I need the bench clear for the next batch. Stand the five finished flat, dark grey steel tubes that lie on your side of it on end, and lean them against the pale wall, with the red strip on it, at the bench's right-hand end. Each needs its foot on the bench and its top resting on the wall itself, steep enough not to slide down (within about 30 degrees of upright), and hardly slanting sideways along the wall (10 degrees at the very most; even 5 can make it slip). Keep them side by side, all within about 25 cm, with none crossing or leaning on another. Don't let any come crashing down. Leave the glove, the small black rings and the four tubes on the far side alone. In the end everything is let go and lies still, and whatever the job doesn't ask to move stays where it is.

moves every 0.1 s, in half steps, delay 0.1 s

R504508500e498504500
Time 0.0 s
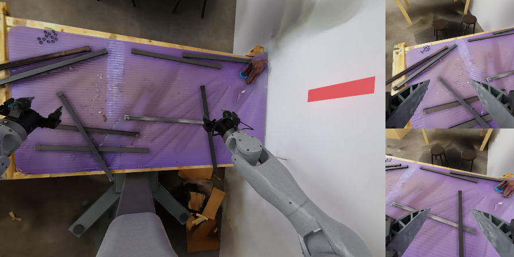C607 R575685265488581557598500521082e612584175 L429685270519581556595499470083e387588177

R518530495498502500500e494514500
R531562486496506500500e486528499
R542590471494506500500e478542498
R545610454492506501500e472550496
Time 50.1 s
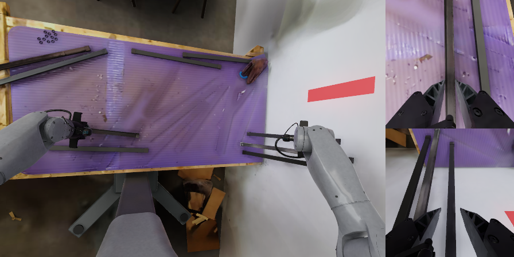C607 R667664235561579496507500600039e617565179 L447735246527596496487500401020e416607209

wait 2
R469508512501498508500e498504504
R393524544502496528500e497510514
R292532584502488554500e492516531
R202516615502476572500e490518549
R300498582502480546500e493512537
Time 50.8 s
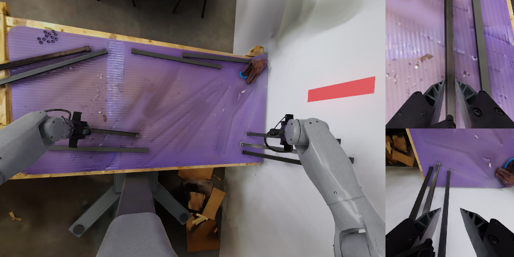C607 R640669244539592497503502600039e617566182 L447735246527596497487500401020e416606209

R287468575502472546500e491506541
R227440551493462559500e488500551
R293446548499468542500e489502541
R333434525498468532500e491496537
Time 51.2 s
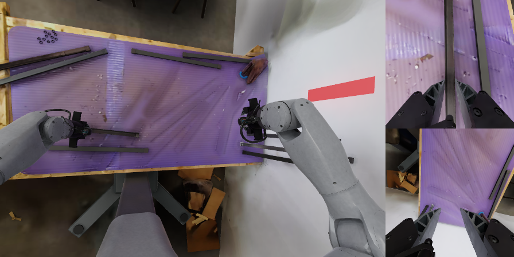C607 R590660257501600500481501598039e615567191 L447735246528596497487500401020e416606209

R333430497493464533500e491492537
R356436501498466526500e491492535
R440470503501486510500e495496516
R484492501
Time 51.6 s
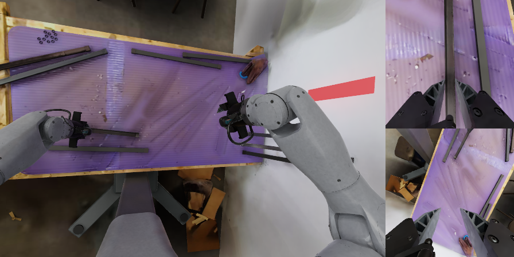C607 R567650256486599495464500593039e613566196 L447735246528596497487500401020e416606209

R494500500
R494500500
R494500500
R494500500
R494500500
R496500500
hold
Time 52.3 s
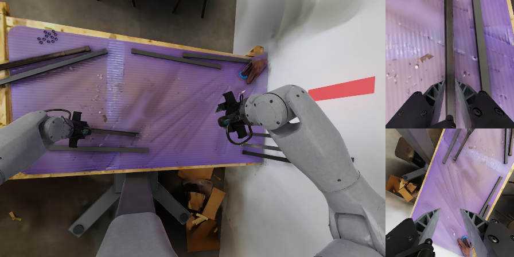C607 R566650257486599495464500593039e613566196 L447735246528596497487500401020e416606210

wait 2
L523496508502496498490e502500502
L583482534509488487490e508502505
L661458562518478475490e517504511
L729426577521470466490e527504516
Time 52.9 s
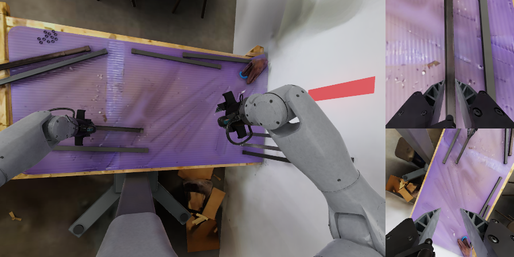C607 R566650257486599495464500593039e613566196 L461732253535594506498507400020e417607211

L762390572517464461490e536506521
L773358555513464459490e540504523
L759336528505468461490e542504525
L734326492497474466490e544502525
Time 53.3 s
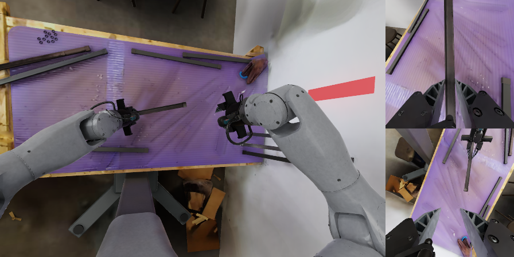C607 R566650257486599495464500593039e613566196 L511706265552581526528512405020e424607215

L700324462494482474490e542500523
L662336439490494481490e540500521
L623358430491502485490e533498517
L584390441495504490490e525498512
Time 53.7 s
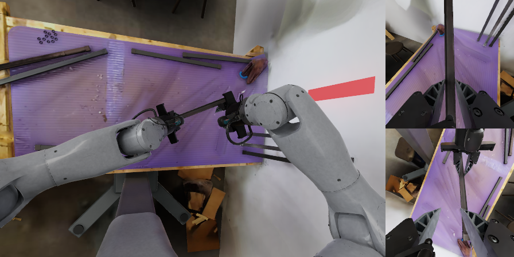C607 R566650257486599495464500593039e613566196 L541678257559576527538503408020e430608218

L549432460498504494490e517500507
L523470482e508500503
L506492496
hold
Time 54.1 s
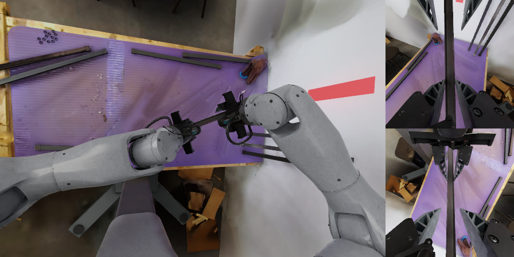C607 R566650257486599495464500593039e613566196 L549667250562574524537499407020e433607220

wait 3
R500502500 L500496498
R502506500 L498494498
R504510500 L496492498
R504510500 L494492500
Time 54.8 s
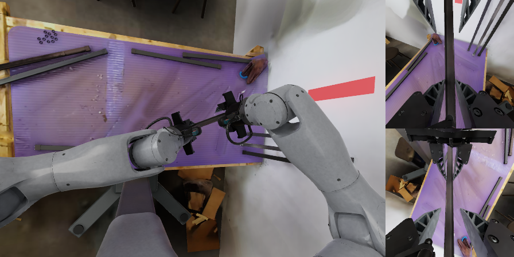C607 R566651257486599495464500593039e613566196 L549666249563574524536500407020e433607220

R506510500 L496492500
R506510502 L496492502e495488512
R506512502 L496492502e495486514
R502510500 L496496502
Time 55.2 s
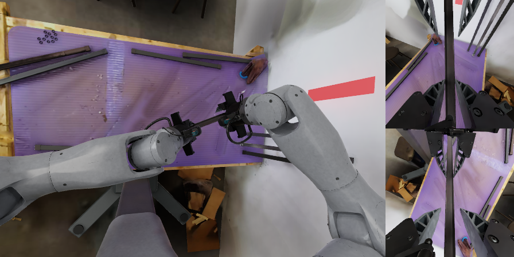C607 R567652257486599495464500593039e613567196 L549664249563574524537499407020e432606220

R504508500 L496496498
R504510500 L496496498
R506510500 L494494498
R502508500500500500461 L496496500
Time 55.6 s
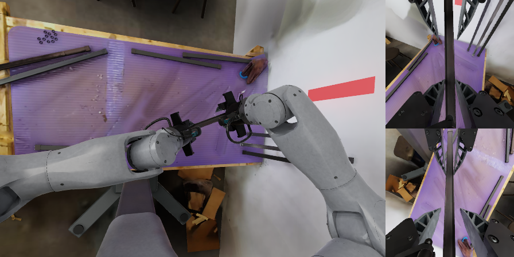C607 R568654257485599495464500593039e613567196 L548663249563574524536499407020e431605222

R502504500500500500461e500492504 L498498502e499492508
R502502500500500500475e500492504 Le501492508
R502498502500498500481 L500496502
R502500502500500500481 L502498502
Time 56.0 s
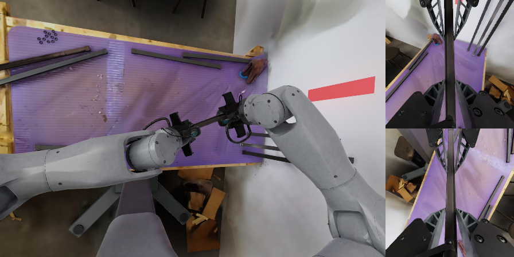C607 R568654257485599494463500593020e613566197 L548663249562574524537500407020e431604222

R502500500500500500481
L500498500500500500537
L500498500500500500537
L500500500500500500530
